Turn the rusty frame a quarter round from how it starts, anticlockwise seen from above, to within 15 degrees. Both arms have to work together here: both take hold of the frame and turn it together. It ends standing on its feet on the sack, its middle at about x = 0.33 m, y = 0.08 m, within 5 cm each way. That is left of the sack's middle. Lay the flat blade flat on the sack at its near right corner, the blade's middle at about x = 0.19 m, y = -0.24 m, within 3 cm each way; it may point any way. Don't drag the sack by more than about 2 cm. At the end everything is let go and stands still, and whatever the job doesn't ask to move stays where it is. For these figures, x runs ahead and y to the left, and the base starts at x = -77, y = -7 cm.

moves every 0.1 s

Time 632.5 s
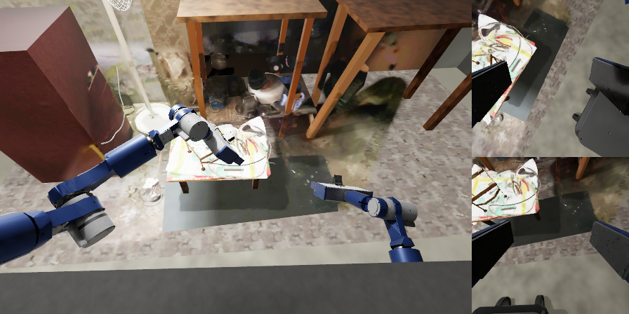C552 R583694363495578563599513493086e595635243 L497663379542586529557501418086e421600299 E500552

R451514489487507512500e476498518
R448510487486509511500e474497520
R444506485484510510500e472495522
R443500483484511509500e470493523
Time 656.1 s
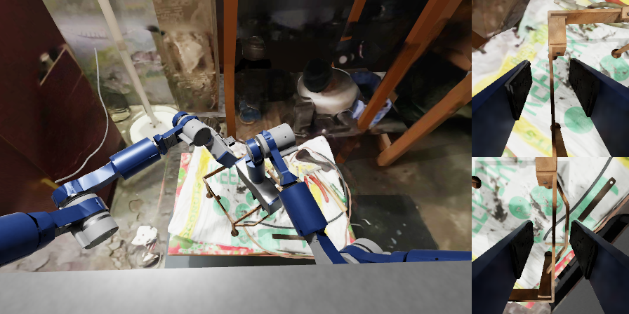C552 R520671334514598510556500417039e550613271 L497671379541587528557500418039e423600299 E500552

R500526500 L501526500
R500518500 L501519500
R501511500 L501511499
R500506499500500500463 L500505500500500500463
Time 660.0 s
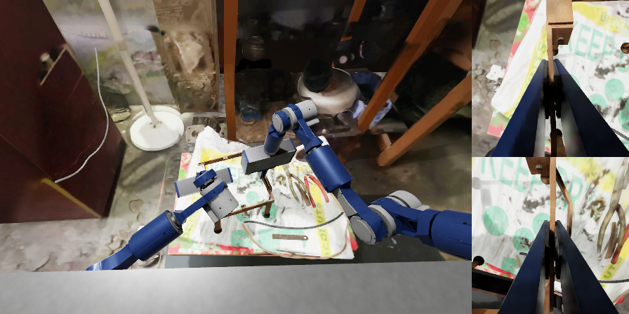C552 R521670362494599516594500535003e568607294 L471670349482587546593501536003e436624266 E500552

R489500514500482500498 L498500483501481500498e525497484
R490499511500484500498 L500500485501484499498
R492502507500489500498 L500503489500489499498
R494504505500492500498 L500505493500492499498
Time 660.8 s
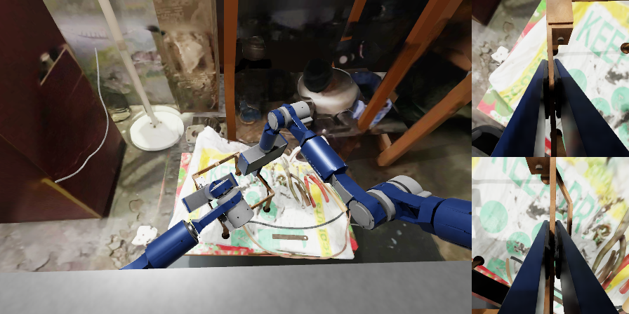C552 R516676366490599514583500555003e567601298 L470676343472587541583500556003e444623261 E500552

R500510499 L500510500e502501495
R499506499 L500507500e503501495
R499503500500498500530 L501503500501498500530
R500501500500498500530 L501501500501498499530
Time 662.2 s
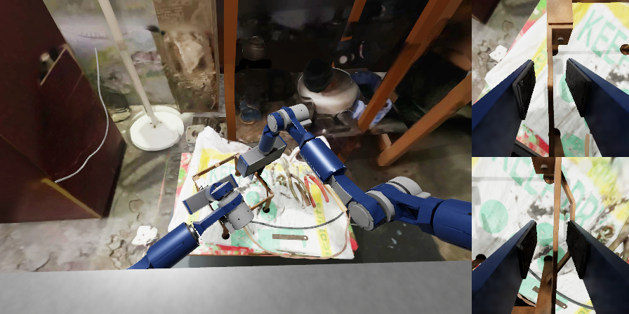C552 R516677366490599514583501556032e566601298 L470677343472587541582499557032e445623260 E500552

R500483500 L500483500
R500476500 L500475500
R500475499500499500500 L498474501
R502477498 L496477501
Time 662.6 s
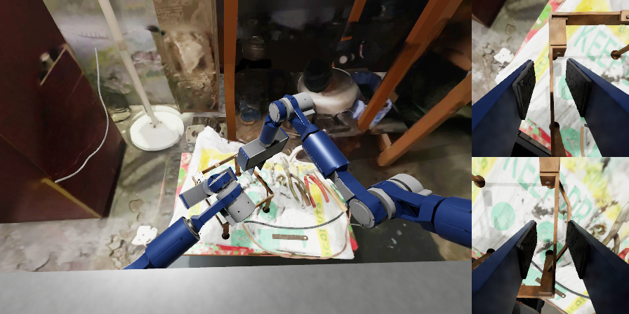C553 R516667365489599513583502556032e567601298 L470668343472587541582500557032e446622261 E500552

R505485492500496499500 L488484501
R507493488500493499500 L482490501
R511499481499490498500 L476495500
R515501477498488497500 L473497500
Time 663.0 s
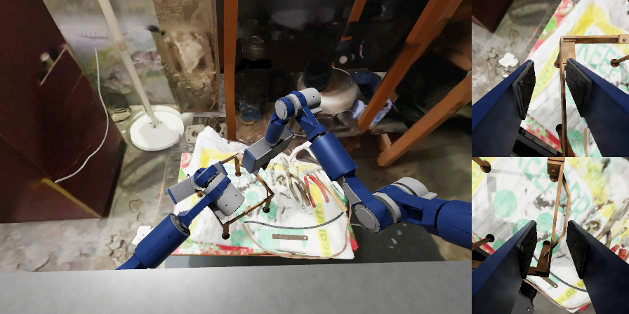C553 R519663360490599512575500566032e571604297 L462662344472586542582499557032e442624261 E500552

R517501474498486497500 L472498500
R518501472499485498500 L473497501
R518502470499485498500 L473497501
R518502470498485497500 L473497501
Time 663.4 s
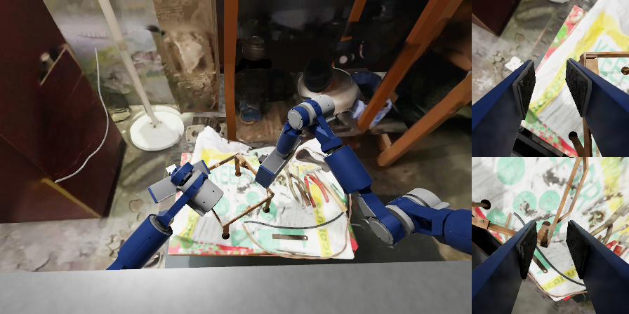C553 R527663348491599508558499581032e580610294 L450661344472586542582499557032e436627260 E500552

R518503471498485497500 L476498500
R519504471498485497500 L480499500
R519514471498485497500 L488500500
R518522471499486497500 L494500500
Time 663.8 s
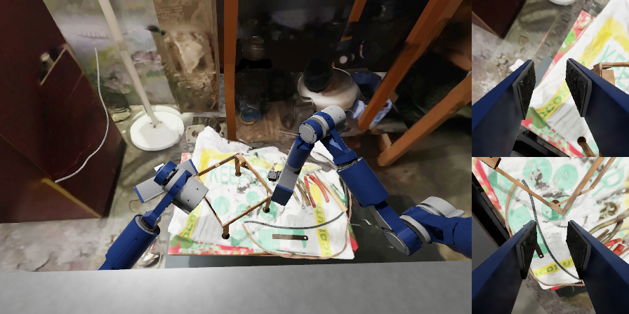C553 R535667336494600504538498592032e589615290 L444660344472586542582499557032e432628260 E500552

R518533470499486497500
R518541471498485497500
R518546472498486498500
R517549473498486498500
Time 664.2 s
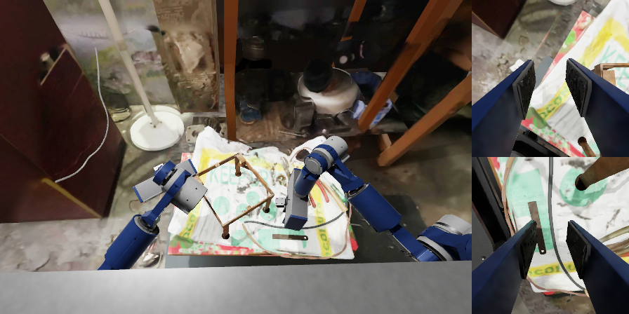C553 R543684325497600501517499599032e599621281 L443660344472586542582499557032e431628260 E500552

R514542477498489498500
R512535481499491498500
R508523487500494499500
R505514492500496499500
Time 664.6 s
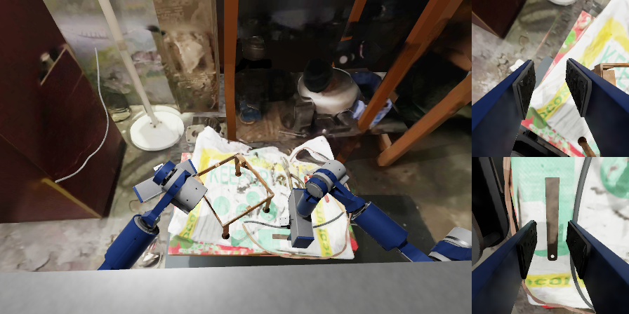C553 R546697317499600499505501600032e604624276 L443660344472586542582499557032e431628260 E500552

R502507497
R501502499
hold
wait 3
R501504501
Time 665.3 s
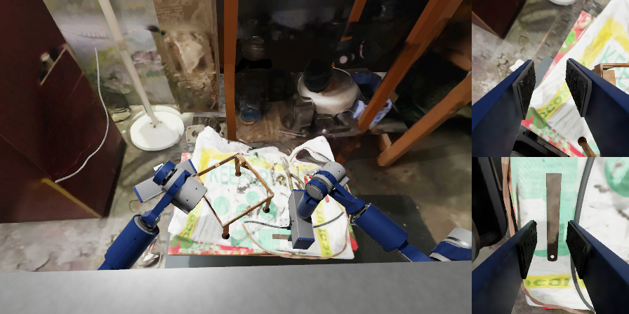C553 R547698317499600500504500600032e605624275 L443660344472586542582499557032e431628260 E500552

R503507502
R503513501
R502518501
R501515500
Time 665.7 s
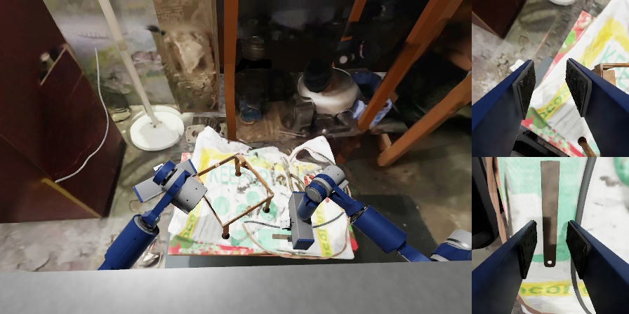C553 R548703318500600500504500600032e605624274 L443660344472586542582499557032e431628260 E500552

R500511500
R500508500
R500506499
R500503499500500500468
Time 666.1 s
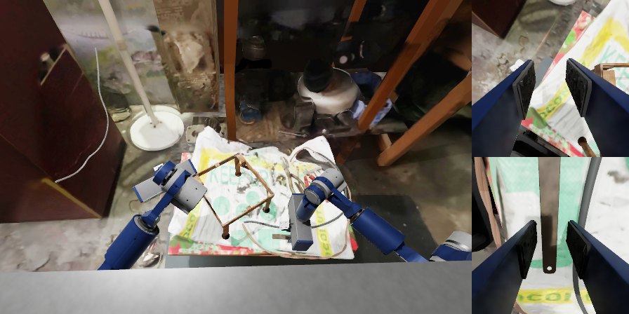C553 R548706319500600500504500600024e604625274 L443660344472586542582499557032e431628260 E500552

R500501500500500500468
R500501500499500500484
R500501499499500500484
R500500499500500500484
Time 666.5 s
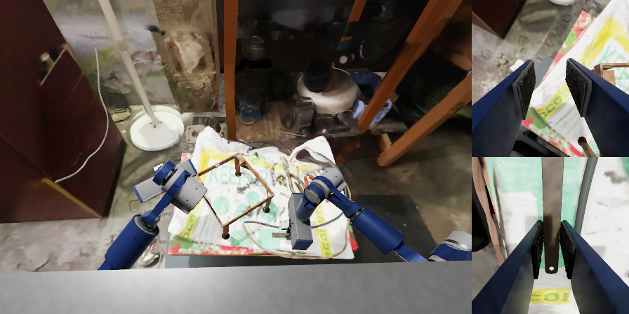C553 R548706319500600500504500600017e604625274 L443660344472586542582499557032e431628260 E500552

R501496499
R500491500
R500485501
R500481500
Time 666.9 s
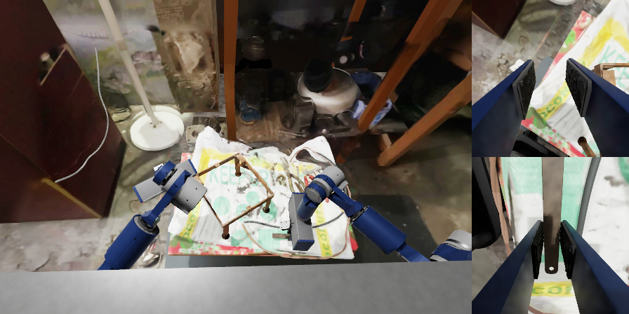C553 R548702317500600499504501600017e605625274 L443660344472586542582499557032e431628260 E500552

R500489501
R500497501
hold
hold
R505501501
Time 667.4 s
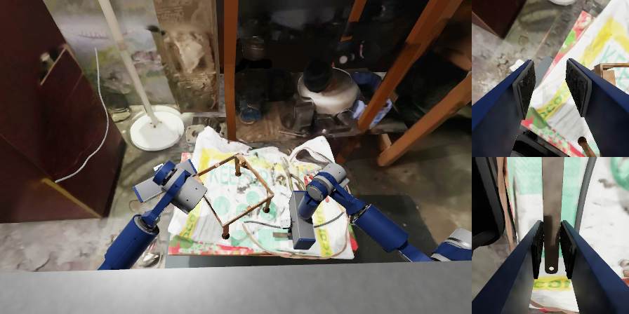C553 R549700317500600499504501600017e606624275 L443660344472586542582499557032e431628260 E500552

R509501501
R521500501
R530500501500498500490
R542501501
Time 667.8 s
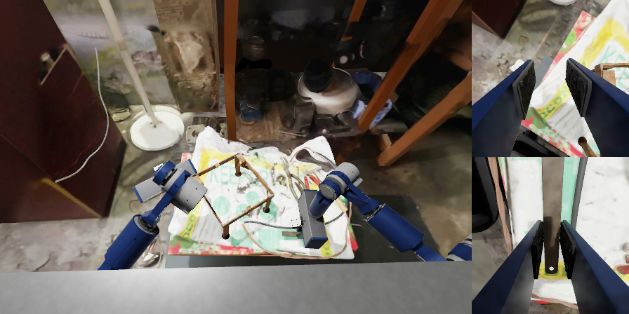C553 R558700318500600499502501600017e614623274 L443660344472586542582499557032e431628260 E500552

R549500502500498500490
R547501502
R542502502500499499490
R529504501
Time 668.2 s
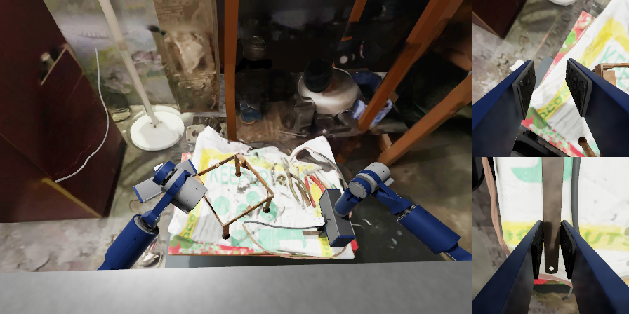C553 R576700320500600500500500600017e627619271 L443660344472586542582499557032e431628260 E500552

R521505501
R510508500
R503511500
R500511500
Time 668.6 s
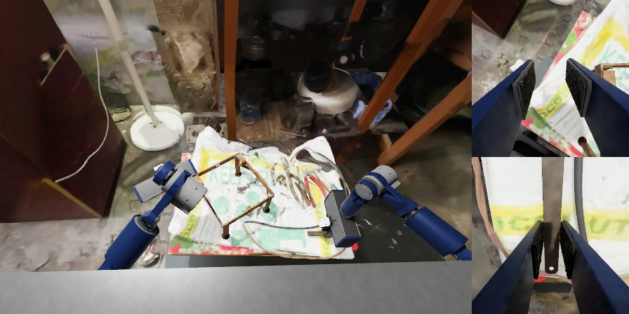C553 R580703320500600500500500600017e630618269 L443660344472586542582499557032e431628260 E500552

R500510500
R500508500
R500505500
R500502500
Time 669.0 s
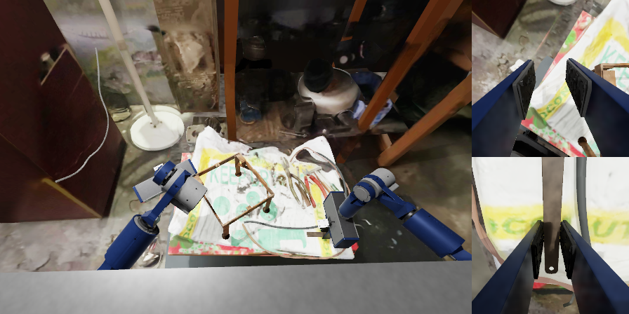C553 R580706320500600500500500600017e629619269 L443660344472586542582499557032e431628260 E500552

hold
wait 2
R500501500500499500514
R500500500500499500511
hold
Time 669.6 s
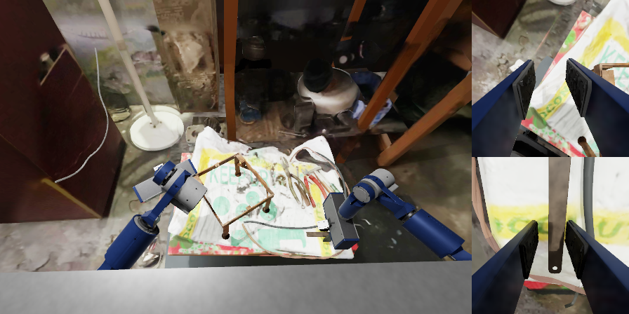C553 R580706319500600499499501600029e629619269 L443660344472586542582499557032e431628260 E500552

hold
hold
hold
R500491501
R500481500
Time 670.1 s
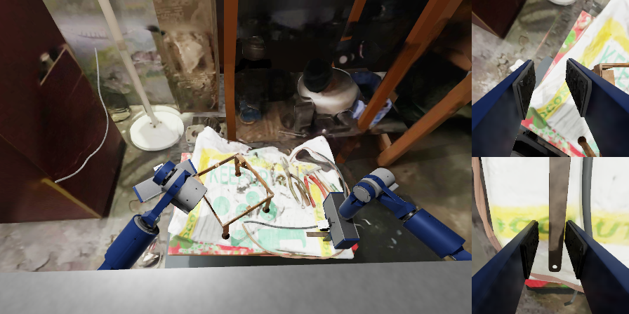C553 R580704319500600499498501600028e629618269 L443660344472586542582499557032e431628260 E500552

R500467500
R500457500
R501460500
R501463500
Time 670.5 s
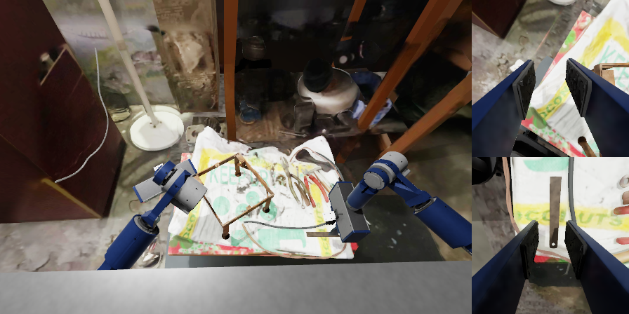C553 R580687319500600499499501600028e632615273 L443660344472586542582499557032e431628260 E500552

R501480500
R500495500
hold
hold
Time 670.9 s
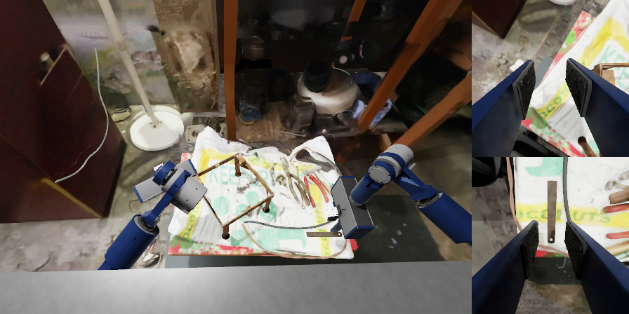C553 R579683320499600500499500600028e633614274 L443660344472586542582499557032e431628260 E500552

hold
hold
hold
hold
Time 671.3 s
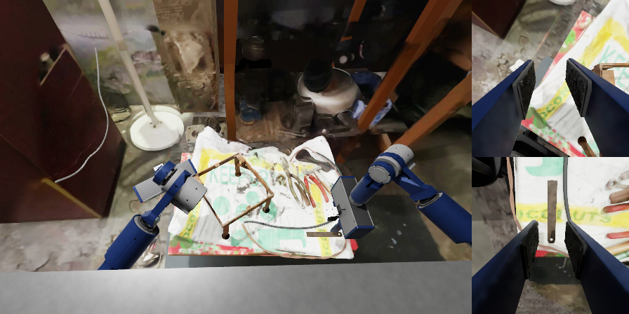C553 R580683320500600500499500600028e633614274 L443660344472586542582499557032e431628260 E500552

hold
hold
hold
hold
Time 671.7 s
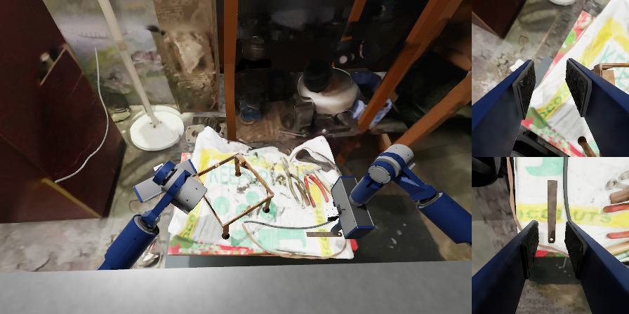C553 R580683320500600500499500600028e633614274 L443660344472586542582499557032e431628260 E500552

hold
hold
hold
hold
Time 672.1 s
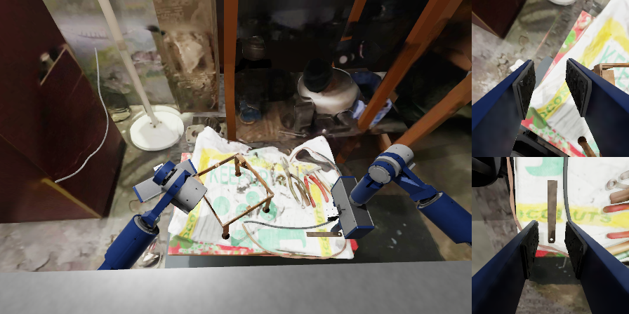C553 R580683320500600500499500600028e633614274 L443660344472586542582499557032e431628260 E500552

done
